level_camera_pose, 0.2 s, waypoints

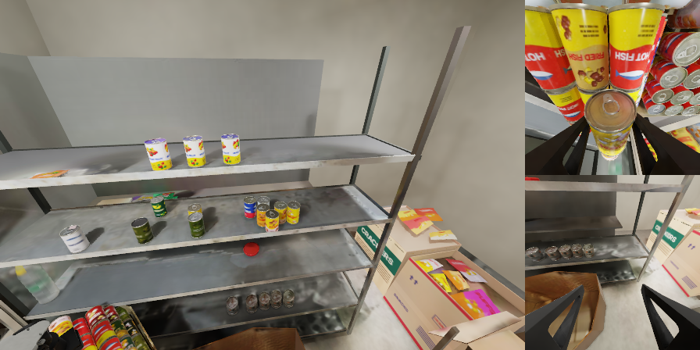R 324 1005 288, 2 37 93, 100 -2 -1, 89. L -642 806 255, -17 98 13, -60 0 -80, 58. Base. Camera 582, 0 46 89, 100 0 0
R581751322502537593600498499089 L340701314483598513440500420058 B500500500

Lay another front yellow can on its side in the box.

R581751322501537593600498499089 L339703315483597515440501420018 B500500499
